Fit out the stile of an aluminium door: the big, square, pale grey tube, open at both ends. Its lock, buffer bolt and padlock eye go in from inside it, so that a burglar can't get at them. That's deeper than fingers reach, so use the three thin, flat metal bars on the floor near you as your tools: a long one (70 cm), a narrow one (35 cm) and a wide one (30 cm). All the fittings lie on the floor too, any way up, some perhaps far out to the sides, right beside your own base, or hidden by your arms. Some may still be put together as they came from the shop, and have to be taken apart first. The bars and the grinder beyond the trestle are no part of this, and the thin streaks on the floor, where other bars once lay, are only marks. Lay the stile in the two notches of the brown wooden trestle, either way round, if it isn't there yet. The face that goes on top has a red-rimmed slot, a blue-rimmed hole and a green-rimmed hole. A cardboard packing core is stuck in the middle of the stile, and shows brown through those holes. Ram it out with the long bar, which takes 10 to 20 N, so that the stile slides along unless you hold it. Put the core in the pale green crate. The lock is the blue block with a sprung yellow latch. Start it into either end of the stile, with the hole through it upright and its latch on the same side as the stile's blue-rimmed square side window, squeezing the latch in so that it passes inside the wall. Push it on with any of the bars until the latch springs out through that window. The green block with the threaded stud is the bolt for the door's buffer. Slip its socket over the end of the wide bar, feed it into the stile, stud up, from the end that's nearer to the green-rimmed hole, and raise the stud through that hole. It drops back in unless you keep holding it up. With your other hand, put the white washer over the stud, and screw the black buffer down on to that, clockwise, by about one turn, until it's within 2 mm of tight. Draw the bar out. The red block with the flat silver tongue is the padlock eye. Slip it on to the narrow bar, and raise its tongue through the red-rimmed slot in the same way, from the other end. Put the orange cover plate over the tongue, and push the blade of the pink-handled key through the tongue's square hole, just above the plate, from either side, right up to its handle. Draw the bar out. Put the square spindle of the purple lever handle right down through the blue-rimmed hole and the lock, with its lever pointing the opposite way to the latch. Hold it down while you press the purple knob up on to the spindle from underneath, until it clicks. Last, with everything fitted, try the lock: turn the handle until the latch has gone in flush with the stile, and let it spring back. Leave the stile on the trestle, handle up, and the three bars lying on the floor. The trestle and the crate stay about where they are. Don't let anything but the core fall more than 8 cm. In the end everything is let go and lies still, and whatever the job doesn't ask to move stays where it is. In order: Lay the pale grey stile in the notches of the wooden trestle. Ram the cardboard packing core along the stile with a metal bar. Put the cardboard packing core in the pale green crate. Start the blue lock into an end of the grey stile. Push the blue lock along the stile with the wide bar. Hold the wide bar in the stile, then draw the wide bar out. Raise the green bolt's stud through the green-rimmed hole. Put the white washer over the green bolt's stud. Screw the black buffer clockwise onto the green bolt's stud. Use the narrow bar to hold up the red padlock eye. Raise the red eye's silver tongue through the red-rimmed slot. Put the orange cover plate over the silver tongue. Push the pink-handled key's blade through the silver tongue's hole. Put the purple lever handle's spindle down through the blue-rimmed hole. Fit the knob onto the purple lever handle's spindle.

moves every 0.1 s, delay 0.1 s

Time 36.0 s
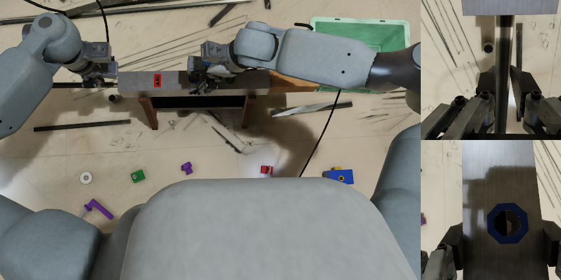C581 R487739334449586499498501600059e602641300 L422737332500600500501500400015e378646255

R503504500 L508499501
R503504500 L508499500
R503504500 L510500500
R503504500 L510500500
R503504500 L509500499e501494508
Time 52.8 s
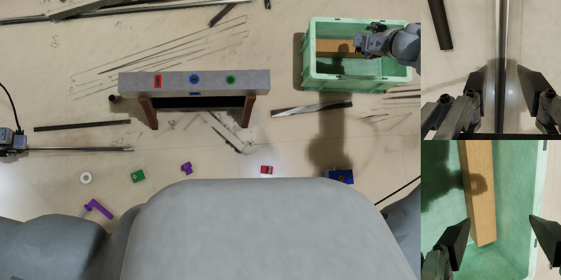C581 R627753377504588547503453588064e625615286 L338786293500600500501500400032e374647240

R481499436491499498527
R483500437492499498509e519490469
R482502439492499498500e518496469
R482505439492500498500
R481507440492499498500
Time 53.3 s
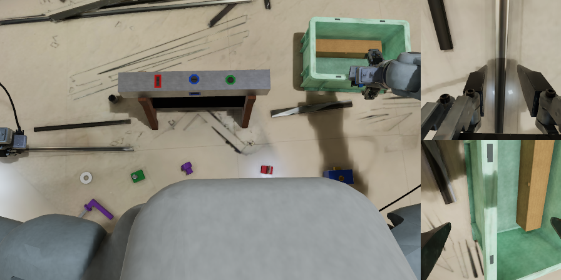C581 R621752344511594533500466594101e635607272 L338786293500600500501500400032e374647240

R484509438492499498500
R485512438492500498500
R484514439492500498500
R484516440492499497500
R485518438492499497500
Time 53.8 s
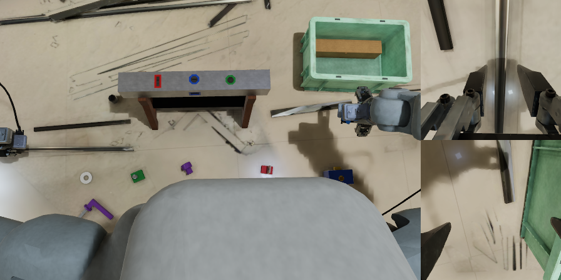C581 R616757314516596521498479598101e638607266 L338786293500600500501500400032e374647240

R485521438492499498500e501515500
R486523438492500498500
R487523443492500497500
R487522447492499498500
R488520456494499498500
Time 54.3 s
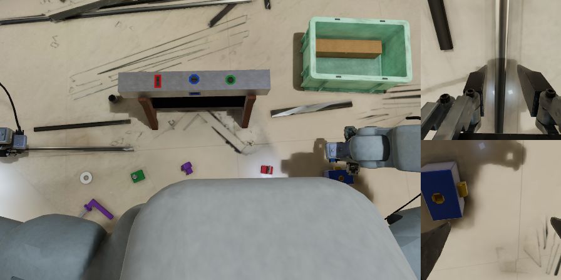C581 R611768285522597508496492600101e637615268 L338786293500600500501500400032e374647240

R491518461495500498500e482515533
R494514470496498498500
R496512473496499499500
R498508483
R499505491e488505518
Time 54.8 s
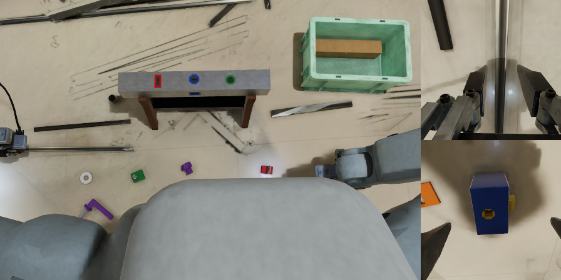C581 R608775268524597501496500600101e631622278 L338786293500600500501500400032e374647240

R500503498e488501517
hold
R502500501
hold
hold
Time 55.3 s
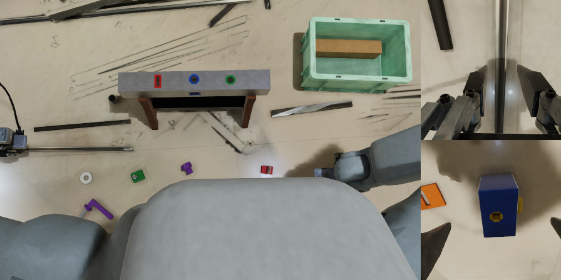C581 R607776267524597501496500600101e628624282 L338786293500600500501500400032e374647240

R504513501499500499500
R506523500
R507525500
R505517499e481513520
R504514500e478510523
R505512500
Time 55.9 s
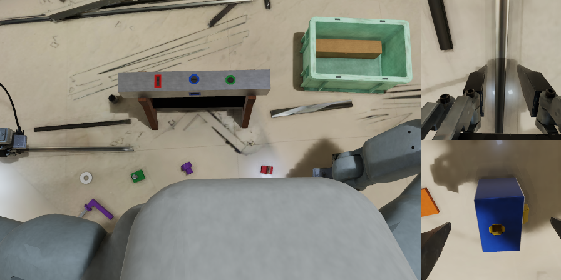C581 R609785267525597500497501600101e623629286 L338786293500600500501500400032e374647240

R507512498
R504510497e487509511
R501508499e484508514
R503507500
R504507498
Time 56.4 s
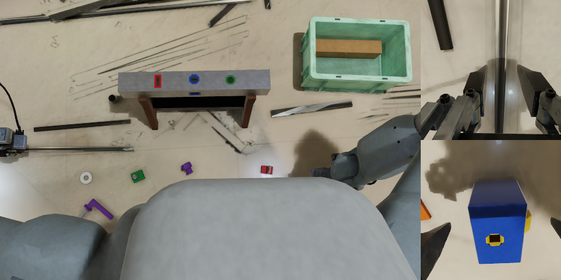C581 R611790267525597500496501600101e616633293 L338786293500600500501500400032e374647240

R503508498e488508508
R501506498e486506511
R502503499500499499460
R503501498499500499460
R501500498499500499460
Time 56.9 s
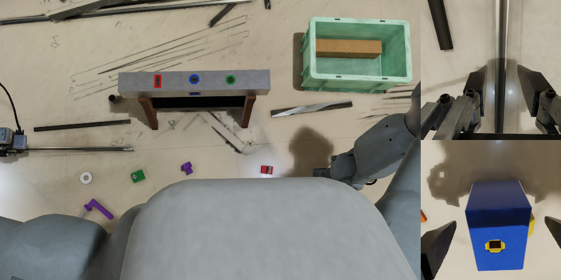C581 R611793267525597500496501600082e612636295 L338786293500600500501500400032e374647240

R501500499500500500460
R500500499500500500460
R500500500500500500460
R500500501500500500460
R500500500500500500460
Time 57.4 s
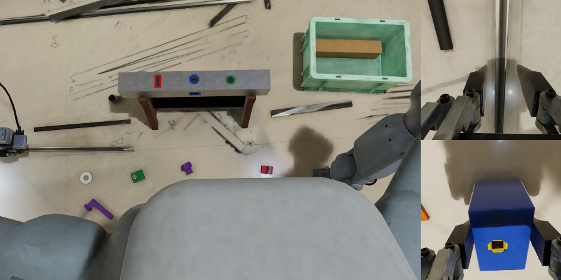C581 R612793267526597499496502600051e612636295 L338786293500600500501500400032e374647240

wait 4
R499483502500498500490
R498466503500497500490
R492467511500486500490
R486475518500474500490e468480527
R483481523499470500490e457485532
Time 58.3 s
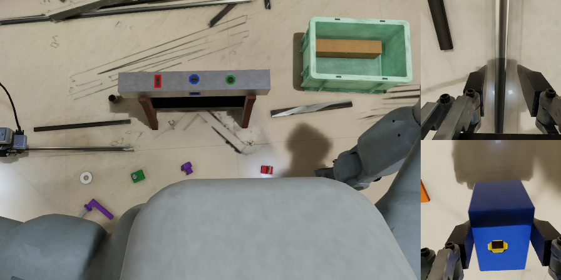C581 R611784269526597502486501599051e611628298 L338786293500600500501500400032e374647240

R485482521499470499490
R487482521499471499490
R486482521499471500490
R487482522499470499490
R487482522500470499490
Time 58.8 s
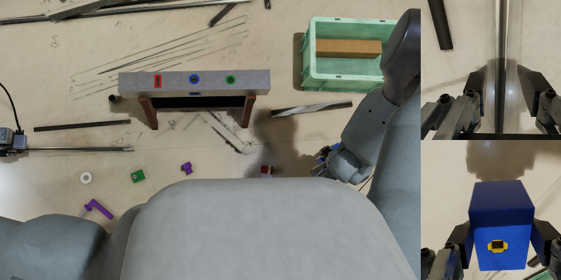C581 R599774283519597516432501573051e588619311 L338786293500600500501500400032e374647240

R486483522500471499490e477482507
R488483522500471499490e483480504
R487482524500472500490
R487482524500471499490
R487483524500471499490e477479502
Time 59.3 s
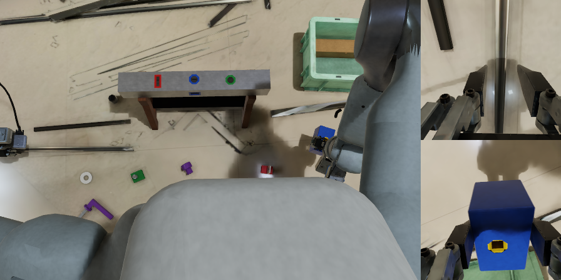C581 R590766295507597524404501527051e572611314 L338786293500600500501500400032e374647240

R488483523500471499490e497474498
R489482526501472499490
R488482526500472500490
R487482527500471499490e505471494
R488482530502472499490
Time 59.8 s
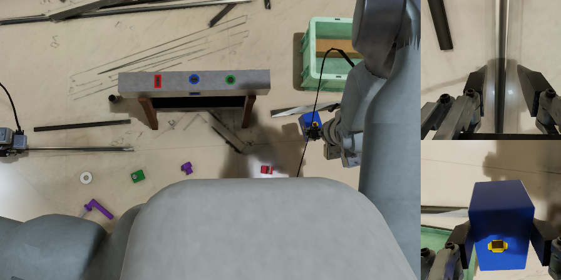C581 R581758304495597522403500476051e566600314 L338786293500600500501500400032e374647240

R485482529502472501490
R486483527500471500490e499476494
R488483529501472499490
R485482531502472500490
R485483529501471500490e495482494
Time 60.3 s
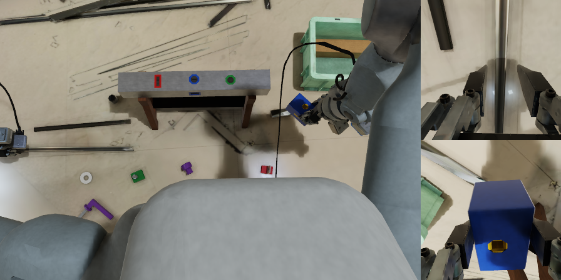C581 R573750316484597517429501430051e565589311 L338786293500600500501500400032e374647240

R487483529501471500490e499483494
R484483530501473501490
R486484528501475500490
R487486524502477500490e505489495
R491488521501481500490e516490494
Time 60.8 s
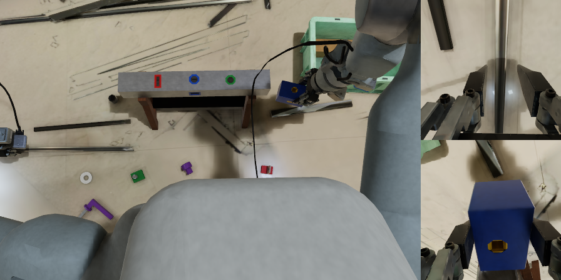C581 R565742327477597506474499403051e560582309 L338786293500600500501500400032e374647240

R490490518501486501490
R491492516501488501490
R494495509500492500490e518496496
R496496507501495500490e527495495
R495496505
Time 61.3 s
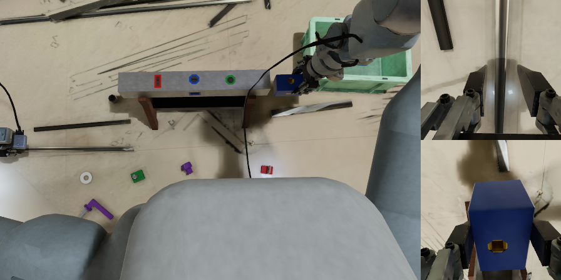C581 R561738333477597499501500400051e565579307 L338786293500600500501500400032e374647240

R496498503
hold
hold
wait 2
R497496501
R493493502
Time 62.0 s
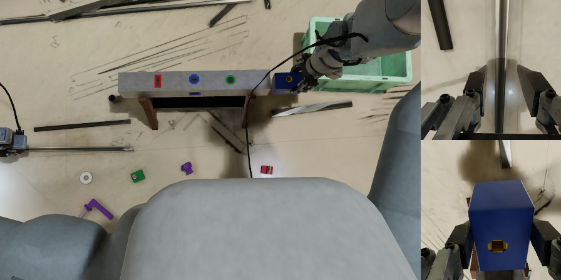C581 R560737334476597500502501400051e569578307 L338786293500600500501500400032e374647240

R490495501e519496494
R489498499e526499494
R488499499
R488501499
R492503499e519505497
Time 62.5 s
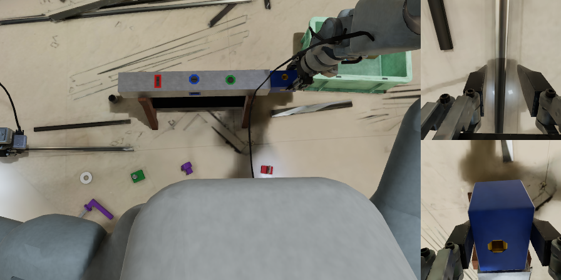C581 R556735335476597500502501400051e576577305 L338786293500600500501500400032e374647240

R491504499e525507496
R491502499
R494501499
R499501499e506503499
R499501498e506503499
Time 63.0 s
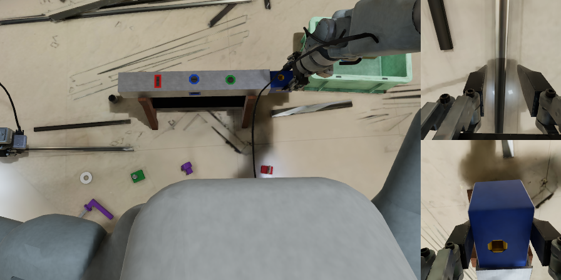C581 R554736335476597500502501400051e581578304 L338786293500600500501500400032e374647240

R499501498
hold
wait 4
R493500500
R489500500
R487499500e506503499
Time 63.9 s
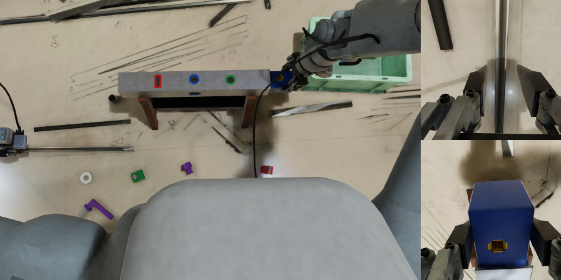C581 R553736335476597500502501400051e583579304 L338786293500600500501500400032e374647240

R492499500e511504498
R493499499
R493500500
R492500500
R491499501e506503499
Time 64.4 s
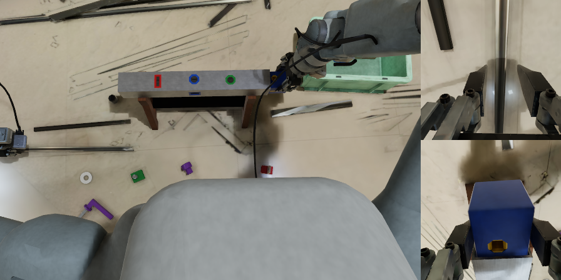C581 R549736334476597500502501400051e585580304 L338786293500600500501500400032e374647240

R492499501e508504499
R494499500
R498500499
R500500500
hold
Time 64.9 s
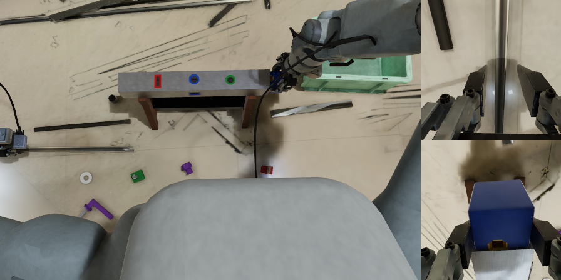C581 R546736334476597500502501400051e586581304 L338786293500600500501500400032e374647240

hold
R500499501499500500526
R500499501499500500526
R500500501500501500522
R500500501500501500507
hold
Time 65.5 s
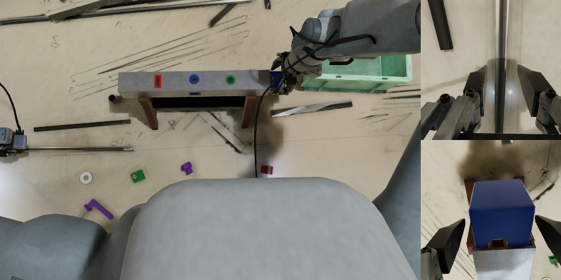C581 R546736334476597500502500400075e587580303 L338786293500600500501500400032e374647240

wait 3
R505481500
R510462500
R520463501498512500500
R528474498494523499500
R530488494491527499500
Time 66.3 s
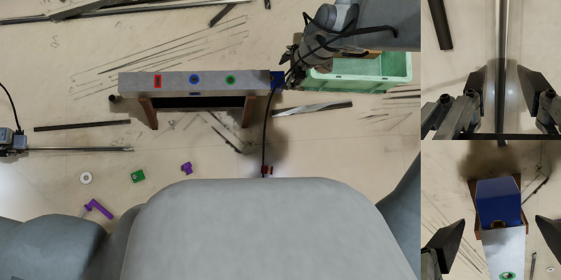C581 R551725334476597499490496401076e591573298 L338786293500600500501500400032e374647240

R526495496492527500500e524501487
R524500495493527500500e525505488
R522502495493527500500
R520504492493527500500
R521507491494528499500
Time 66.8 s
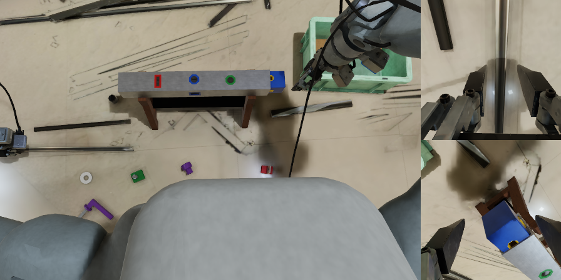C581 R563723331475597496443482420076e603573292 L338786293500600500501500400032e374647240

R519510489494528499500
R517511487494527500500
R517514486495527501500e524513487
R516517484494528501500e523514487
R515519484494528502500
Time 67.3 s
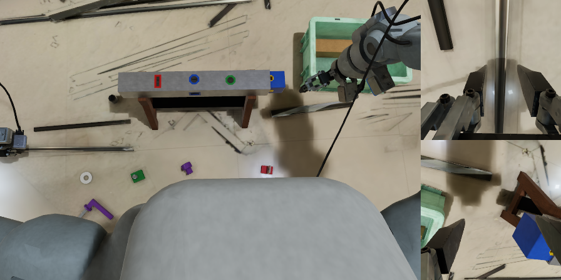C581 R572728328474597500413477457076e612577287 L338786293500600500501500400032e374647240

R515520486494527502500
R516523487494527501500
R517524490495528501500
R518526492495528502500
R520528492494527502500
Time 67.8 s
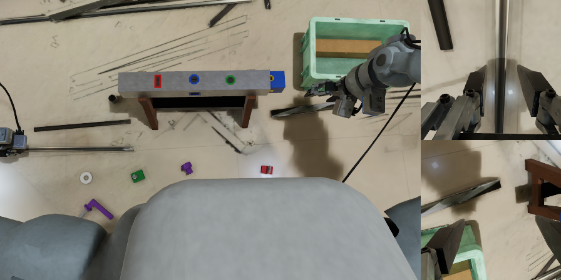C581 R579739322471596505405471514076e621587283 L338786293500600500501500400032e374647240

R521529495494527501500
R520530498494528502500e514529493
R521532501493528502500e513532494
R524534503493527502500
R525535508493527501500
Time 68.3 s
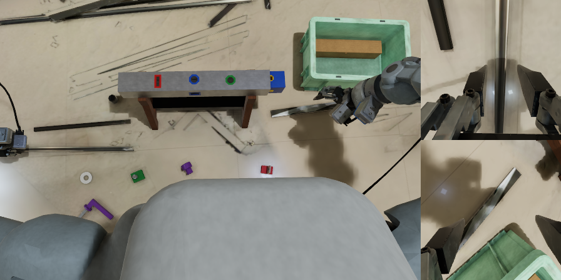C581 R589754321470595508427472562076e628600281 L338786293500600500501500400032e374647240

R528537508493527501500
R528537511493525501500
R529536513492523500500
R526532514493520500500
R523528514494517500500e496532504
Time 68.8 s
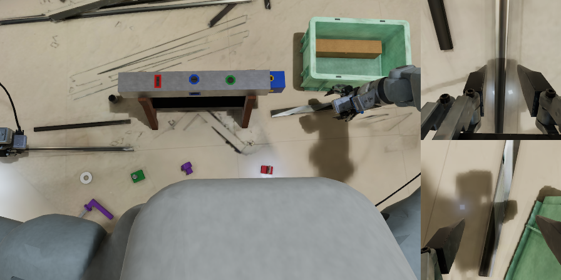C581 R601772327472596508466482592076e626616285 L338786293500600500501500400032e374647240

R519522510495513500500e497527501
R514517511497511500500
R509512507498507500500
R505508504499504500500
R503504502
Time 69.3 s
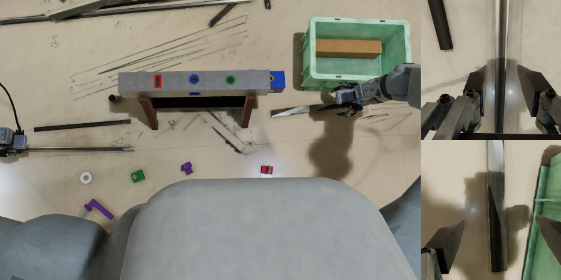C581 R609781331473596508486488598076e624627286 L338786293500600500501500400032e374647240

R500501501
hold
hold
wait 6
R495513500500500500473
R490523501500500500473
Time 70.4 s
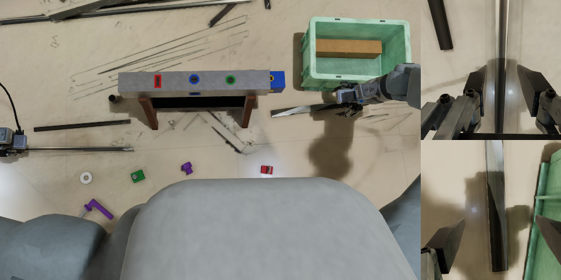C581 R609782332473596508487488598072e623629286 L338786293500600500501500400032e374647240

R490525499500500500481
R496517499500500500495
R499514500
R499513501
R498512501
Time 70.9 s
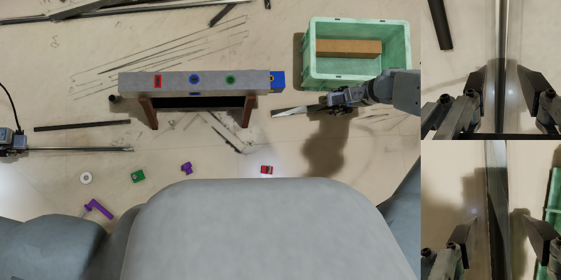C581 R605791332473596507486489598050e619636289 L338786293500600500501500400032e374647240

R499510500
R499509501
R499508501
R499508501
R500508500
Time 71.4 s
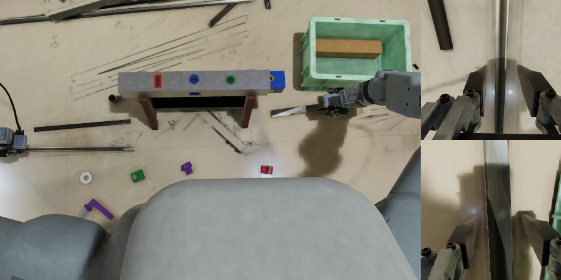C581 R603795332473596507486489598050e616641290 L338786293500600500501500400032e374647240

R500506500
R501503500500500499460
R501501500500500500460
R501501500500500500463e503502496
R501500500500500500476
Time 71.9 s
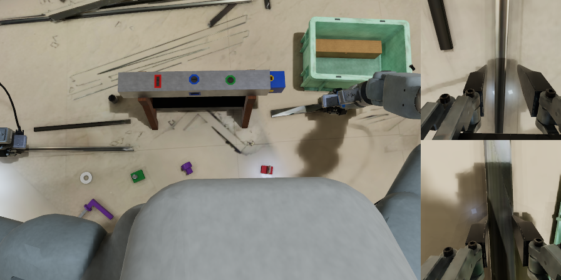C581 R603797332473596507486489598025e615643290 L338786293500600500501500400032e374647240

R502500500500501500476
R504501498500500499476
R503501498
R502500498
R503500498
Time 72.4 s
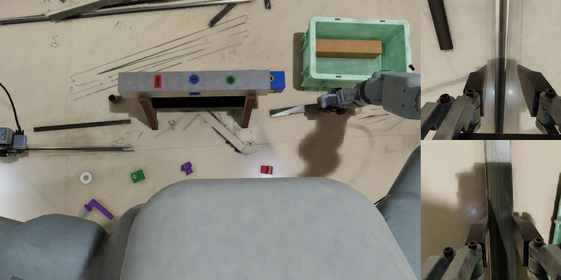C581 R602797333473596507486489598025e616643289 L338786293500600500501500400032e374647240

R504500499
R504500499
R504500499
R504500499
R504500499
R504500499
R503501499
R502501500
hold
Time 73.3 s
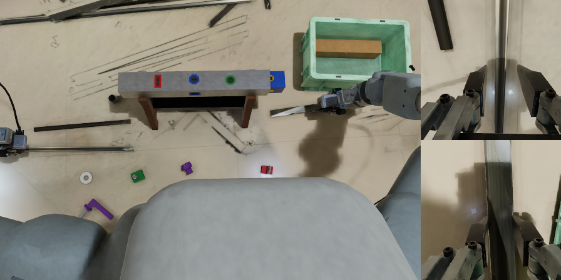C581 R603797332473596507486489598025e616643289 L338786293500600500501500400032e374647240

hold
hold
hold
R505484497 L515491514497500499540
R509468496 L531482529494499499540
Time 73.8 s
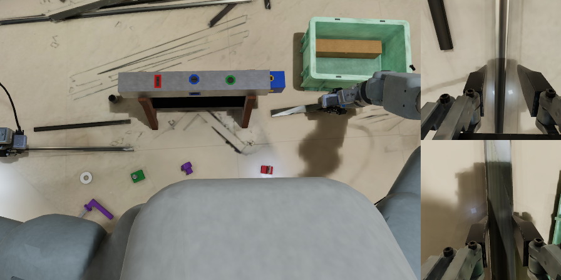C581 R603797332473596507486489598025e617641288 L338786292500600498501498400037e374647241

R511458498 L543478545495500499540
R506456499 L546479544495501498529
R502447502498502501490e525460478 L546475543495500498518
R499438506496504501490e525459473 L547471543495500499508
R494431515497505502490 L551468542495501498500
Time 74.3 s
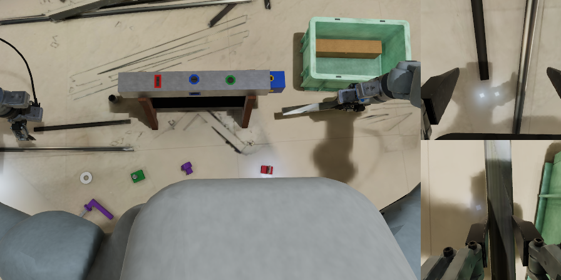C581 R609778329475597505487492599025e627625283 L354776308501599486502486401088e376648249

R491429516497505501490 L554466539496502497500
R494434514498505501490 L553464535497502497500
R494440511498504501490e513478474 L553464532497503497500
R497456508498503501490e509488480 L554463528498503497500
R494468510500501501490 L555461524499503496500
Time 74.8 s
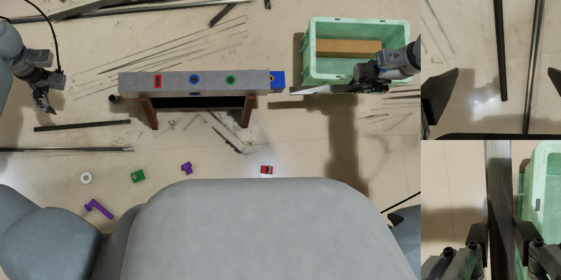C581 R609746333475597499496500600025e636608271 L379759325505597476499476403090e381648261

R497481505 L555460519500503496500
R497488503500501501490 L557460517501503495500
R499493502 L559460511502504495500e497472514
R499495502 L554460506502504496500e496472510
R499496502 L553462501503504496500
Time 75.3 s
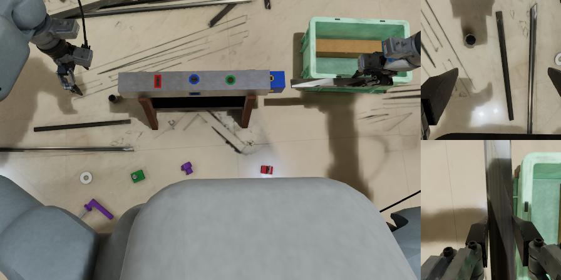C581 R608737335474597499498501600025e637606268 L410737335512596476493477403090e382640268

R499497502 L556464499504503495500
R498497501 L560467495506501495500
R498498501 L561468495507500495500e496485500
R498498501 L561475493507500495500e497486501
R499498501 L556481493508499496500
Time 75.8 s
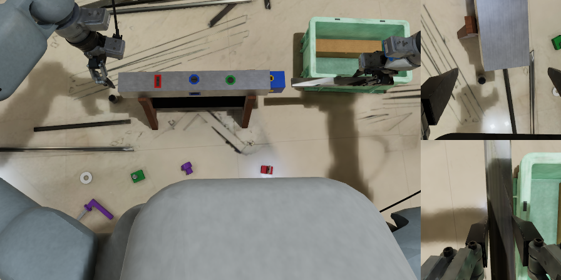C581 R608736336474597499498501600025e637605267 L439721335520597485492486401090e380634268

R499498501 L550490492507497496500
R499498501 L545495494506496497500
R499499502 L536499494504496498500
R499499501 L532500495504497498500e504499506
R499499501 L521500497503498499500e502496505
